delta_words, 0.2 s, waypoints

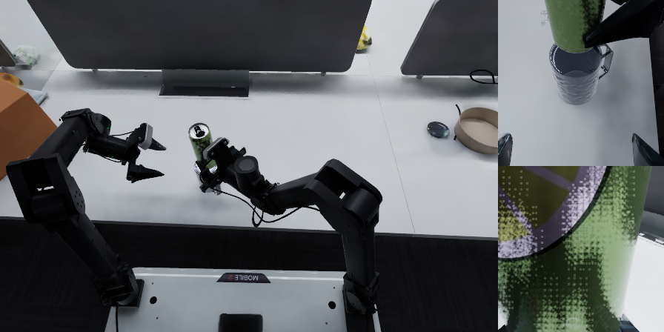R -142 691 490, -74 16 66, 66 0 75, 58. L -273 685 477, 80 59 7, 10 -1 -99, 87. Camera 833, -2 83 55, 100 3 0

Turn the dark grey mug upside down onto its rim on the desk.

R left 4 near 1 tipaway 0 close 11 L right 0 open 1
